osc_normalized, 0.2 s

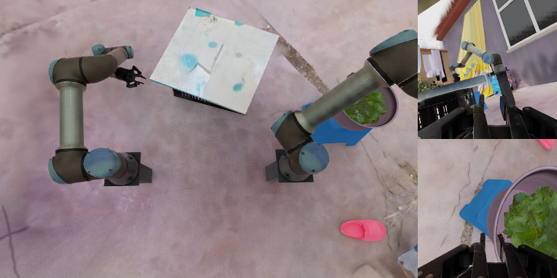R 433 -949 427, -19 21 -96, -63 73 28, 22. L 534 376 282, -42 -88 22, -89 36 -27, 29. Camera -140 -5 1465, 25 0 -97, -2 -100 0

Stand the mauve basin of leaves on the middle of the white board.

[-0.011, 0.014, -0.055, 0.000, 0.000, 0.000, 0.49, 0.000, 0.000, 0.000, 0.000, 0.000, 0.000, 0.34]
